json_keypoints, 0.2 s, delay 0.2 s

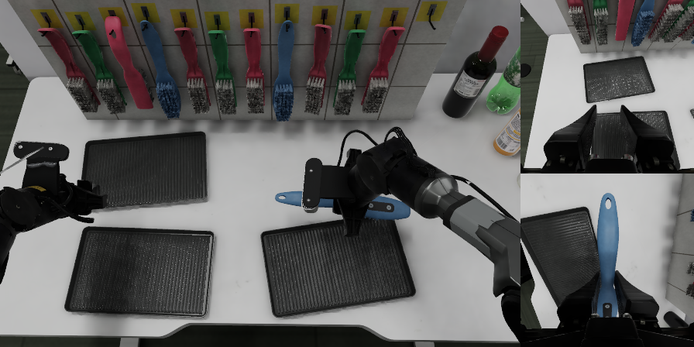R 318 -108 116, 17 17 -97, 98 -8 15, 22. L 310 336 168, 56 -4 -83, -7 -100 1, 38. Camera -6 -2 853, 46 4 -89, 3 -100 -3
{"right": {"points": [298.5, -127.9, 233.1, 297.7, -106.3, 113.2, 339.3, -109.8, 119.7]}, "left": {"points": [242.7, 341.4, 267.7, 308.0, 307.3, 168.7, 311.8, 364.9, 168.3]}}

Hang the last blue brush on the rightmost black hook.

{"right": {"points": [302.3, -159.7, 251.4, 340.2, -123.2, 143.1, 358.0, -130.2, 148.8]}, "left": {"points": [242.7, 341.4, 267.9, 308.1, 307.4, 168.9, 312.0, 365.2, 168.5]}}
